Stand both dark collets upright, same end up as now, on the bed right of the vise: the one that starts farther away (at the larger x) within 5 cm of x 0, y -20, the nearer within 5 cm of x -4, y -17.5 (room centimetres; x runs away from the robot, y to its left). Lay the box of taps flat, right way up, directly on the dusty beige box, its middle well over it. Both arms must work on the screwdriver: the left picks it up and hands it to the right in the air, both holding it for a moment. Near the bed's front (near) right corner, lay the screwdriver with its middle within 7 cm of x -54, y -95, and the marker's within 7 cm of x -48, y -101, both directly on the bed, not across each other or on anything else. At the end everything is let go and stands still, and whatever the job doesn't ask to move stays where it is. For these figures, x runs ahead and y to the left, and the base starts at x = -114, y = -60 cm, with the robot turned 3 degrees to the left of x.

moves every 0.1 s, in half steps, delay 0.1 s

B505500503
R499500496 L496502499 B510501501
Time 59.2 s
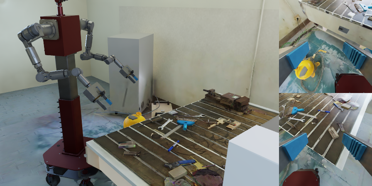C520 R450659626569569477467502406074e336618656 L494674811570569480470502405075e381621850 E500547

R499500496 L496502499 B515501500
B517501499
B518501499
B518501499
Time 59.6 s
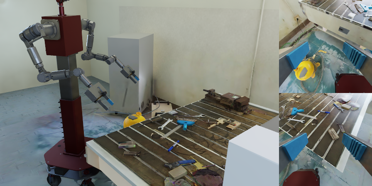C520 R454659625569569477467502406074e339618655 L498674810570569480470503405075e384621849 E500547

B518501499
B518502499
B518502499
B518502499
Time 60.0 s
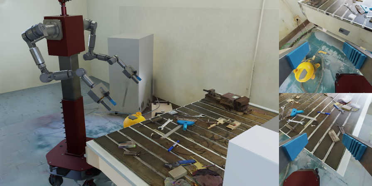C520 R458659623569569477467502406074e344618654 L502674808570569480470503405075e389621848 E500547

B518502499
B518501499
B518501499
B518501499
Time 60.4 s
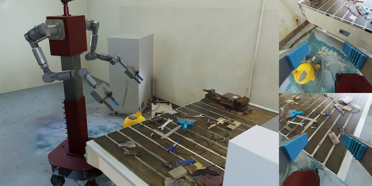C520 R463659622569569477467502406074e348618653 L507674807570569480470502405075e394621847 E500547

B518502499
B518502499
B518502499
B518502499
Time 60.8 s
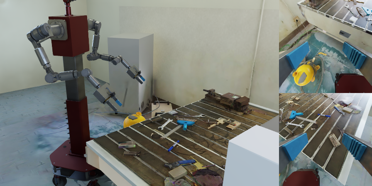C520 R468659621569569477467502406074e353618651 L512674806570569480470502405075e398621845 E500547

B517501499
B517501498
B517501498
B518502498
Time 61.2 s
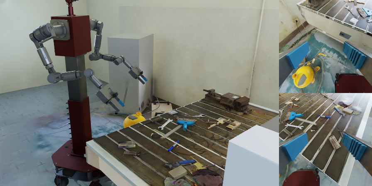C520 R472659619569569477467502406074e357618650 L516674804570569480470502405075e403621844 E500547

B518502499
B518502499
B518502499
B518501499
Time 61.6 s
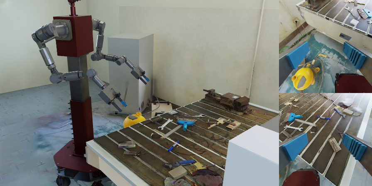C520 R476659618569569477466502406074e362618649 L521674802570569479469502405075e408621843 E500547

B518501499
B518501499
B518502499
B518502498
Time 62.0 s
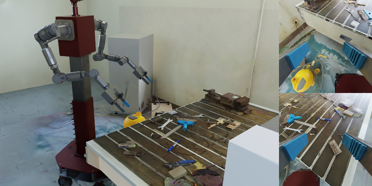C520 R481659616569569477466502406074e366618647 L526674801570569479469502405075e413621841 E500547

B518502498
B518502499
B518501499
B518501499
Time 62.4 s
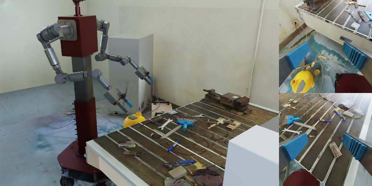C520 R485659615569569477466502406074e371618646 L531674799570569479469502405075e418621840 E500547

B518501499
B518501499
B518502499
B518502498
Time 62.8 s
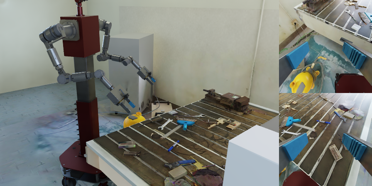C520 R489659613569569477466502406074e375618645 L536674797570569479469502405075e423621838 E500547

B518502498
B518502499
B518501499
B517501499
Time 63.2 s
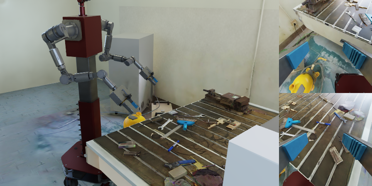C520 R494659611568569476466502406074e380618644 L541674796570569479469502405075e428621837 E500547

B517501499
B517501499
B518502499
B518502498
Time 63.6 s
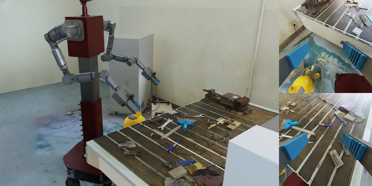C520 R498659610568569476465502406074e384618642 L545674794570569479468502405075e433621835 E500547

B518502498
B518502499
B518501499
B518501499
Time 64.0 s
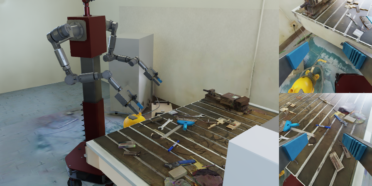C520 R502659608568569476465502406074e388618641 L550674792569569478468502405075e438621834 E500547

B518501499
B518501499
B518501498
B518502498
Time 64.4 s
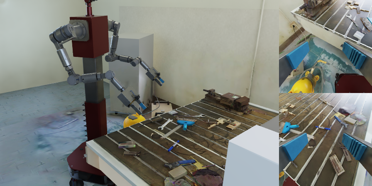C520 R507659607568569476465502406074e393618639 L555674790569569478468502405075e442621833 E500547

B518502499
B518502499
B518501499
B518501499
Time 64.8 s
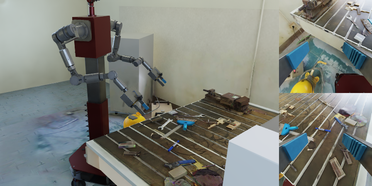C520 R511659605568569476465502406074e397618638 L560674789569569478468502405075e447621831 E500547

B518501499
B518501499
B517501499
B517502499
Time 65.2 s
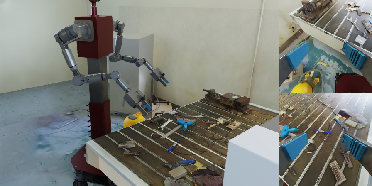C520 R516659603568569476464502407074e402618637 L565674787569569478467502406075e452621830 E500547

B517502498
B518502498
B518501499
B518501499
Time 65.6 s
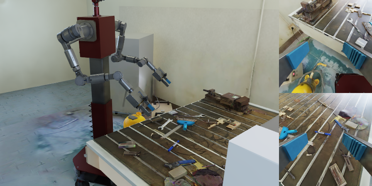C520 R520659602568569475464502407074e406618635 L569674785569569478467502406075e457621828 E500547

B518501499
B518501499
B518501499
B518501499
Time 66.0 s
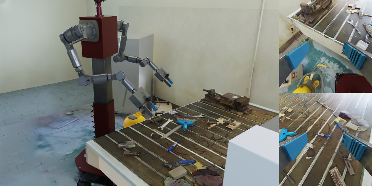C520 R524659600568569475464502407074e410618634 L574674783569569478467502406075e462621827 E500547

B518501498
B518501498
B518501499
B518501499
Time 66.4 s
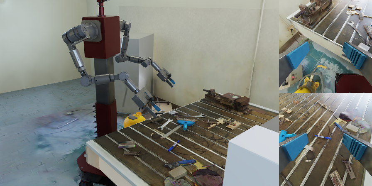C520 R528659598568569475464502407074e415618633 L579674781569569477467502406075e467621825 E500547

B518501499
B518501499
B518501499
B518501498
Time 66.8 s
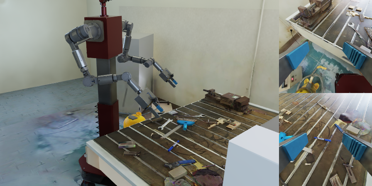C520 R533659596568569475464502407074e419618631 L584674780569569477466502406075e472621823 E500547

B518501498
B518501499
B517501499
B517501499
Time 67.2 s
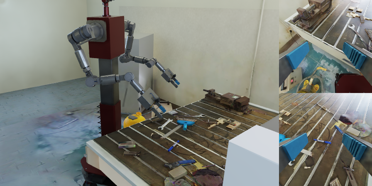C520 R537659595568569475463502407074e424618630 L589674778569569477466502406075e477621822 E500547

B517501499
B518501499
B518501498
B518501498
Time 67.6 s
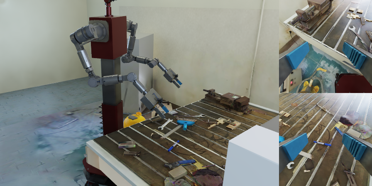C520 R541659593568569475463502407074e428618628 L593674776569569477466502406075e481621820 E500547

B518501499
B518501499
B518501499
B518501499
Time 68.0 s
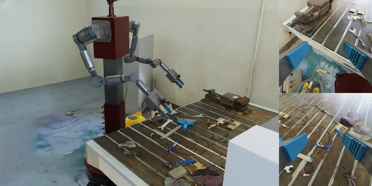C520 R546659591568569474463502407074e432618627 L598674774569569477466502406075e486621819 E500547

B518501499
B518501498
B518501498
B518501499
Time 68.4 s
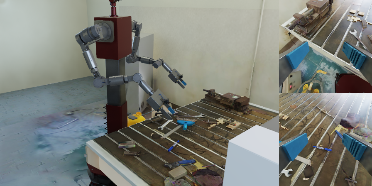C520 R550659590568569474463502407074e437618625 L603674772569569476465502406075e491621817 E500547

B518501499
B518501499
B518501499
B518501499
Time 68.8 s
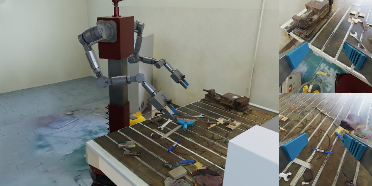C520 R554659588568569474462502407074e441618624 L608674770569569476465502406075e496621816 E500547

B517501498
B517501498
B517501499
B518501499
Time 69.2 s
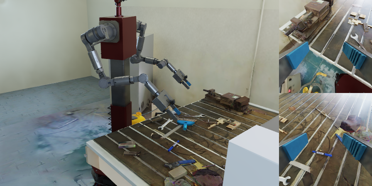C520 R558659586568569474462502408074e446618623 L612674768569569476465502406075e501621814 E500547

B518501499
B518501499
B518501499
B518501499
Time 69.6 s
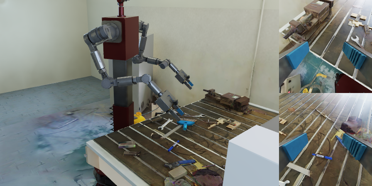C520 R563659585567569474462502408074e450618621 L617674767569569476465502406075e506621813 E500547

B518500498
B518500498
B518500499
B513500499
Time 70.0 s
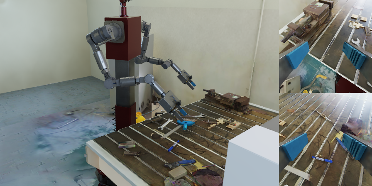C520 R567659583567569473462502408074e454618620 L622674765569569476465502407075e511621811 E500547

B508500499
hold
hold
hold
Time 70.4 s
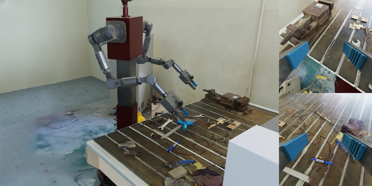C520 R569659582567569473461502408074e456618619 L624674764569569476464502407075e513622810 E500547

hold
R500514500e500514500 L500514500e500514500
R500528500e500528500 L500528500e500528500
R500536500e500536500 L500536500e500536500
R500536500e500536500 L500536500e500536500
R500536500e498536501 L500536500e500536500
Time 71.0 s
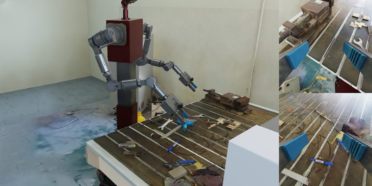C520 R569664582568569473461502408074e456623619 L624679764569569476464502407075e513626810 E500547

R500536500e500536500 L500536500e500534500
R500536500e498536501 L501536502e500534500
R500536500e500536500 L500536500e500536500
R500536500e500536500 L500534500e500536500
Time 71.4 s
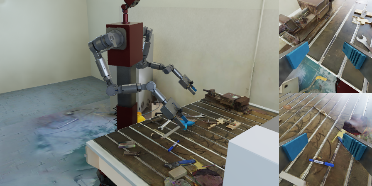C520 R569671582567569473461502408074e456630619 L624686764569569476464502407075e513633810 E500547

R500536500e500536500 L500534500e500536500
R500534500e500536500 L500536500e500536500
R500534500e500536500 L500536500e500536500
R500536500e500536500 L500536500e500534500
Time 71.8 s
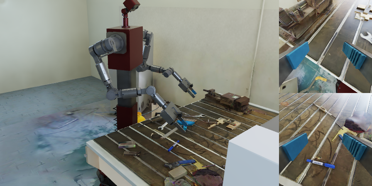C520 R569678582567569473461502408074e456637619 L624693764569569476464502407075e513640810 E500547

R500524500e500522500 L500524500e500522500
R500512500e500512500 L500512500e500512500
R500506500e500508500 L500506500e500508500
R500506500e500508500 L500504500e500508500
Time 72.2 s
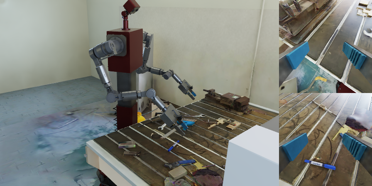C520 R569682582567569473461502408074e456641619 L624698764568569476464502407075e513644810 E500547

R500506500e499510498 L500504500e500510500
R500506500e501512497 L502506499e501512502
R500508500e500510500 L502508499e500510500
R500506500e500508500 L500504500e500508500
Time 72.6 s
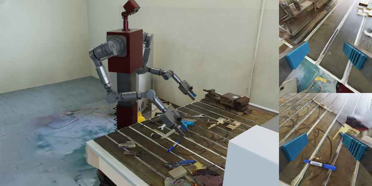C520 R569684582567569473461502408074e456642619 L624699764568569476465502407075e513645810 E500547

R500506500e500510500 L500504500e500510500
R500504500e499512498 L500506500e500512500
R498508501e499508498 L500506500e500508500
R500506500e500506500 L500506500e501506502
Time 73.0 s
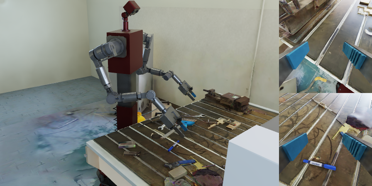C520 R569685582567569473461502408074e456643619 L624699764568569476465502406075e513646810 E500547

R500506500e500508500 L500506500e500508500
R500504500e500510500 L501504502e500510500
R500506500e502512499 L501506502e501512502
R500508500e500510500 L500508500e500510500
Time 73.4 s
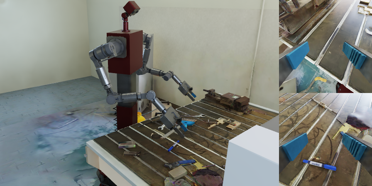C520 R569686582567569473461502408074e456644619 L624700764568569476464502407075e513647810 E500547

R500506500e500508500 L500504500e500508500
R500506500e499510498 L500504500e500510500
R500504500e501510497 L500506500e500512500
R500504500e500506500 L500506500e500506500
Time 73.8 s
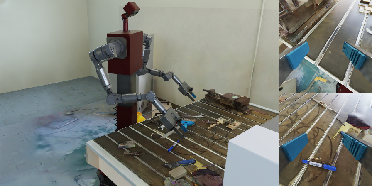C520 R569687582567569473461502408074e456645619 L624701764568569476465502407075e513648810 E500547

Re500502500 Le500502500
Re500502500 Le500502500
Re500502500 Le500502500
Re500502500 Le500502500
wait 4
R479504502500518500500
R457506506501538502500
R442506512501550502500
